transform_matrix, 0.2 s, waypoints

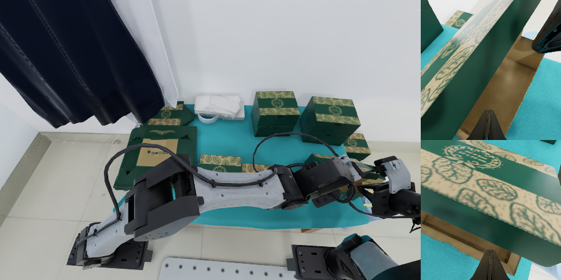R 179 -394 92, 58 22 -78, 32 -95 -3, 0. L 199 -303 94, 38 -72 -59, -91 -42 -8, 0. Camera -22 6 623, 55 5 -83, 5 -100 -3
right matrix: 0.746 0.322 0.583 0.179 0.236 -0.946 0.220 -0.394 0.623 -0.027 -0.782 0.092; gripper: 0.000
left matrix: 0.189 -0.906 0.379 0.199 -0.561 -0.416 -0.716 -0.303 0.806 -0.077 -0.587 0.094; gripper: 0.000

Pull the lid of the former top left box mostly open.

right matrix: 0.748 0.311 0.587 0.208 0.230 -0.950 0.210 -0.401 0.623 -0.022 -0.782 0.122
left matrix: 0.198 -0.907 0.373 0.199 -0.593 -0.413 -0.691 -0.301 0.780 -0.085 -0.620 0.064
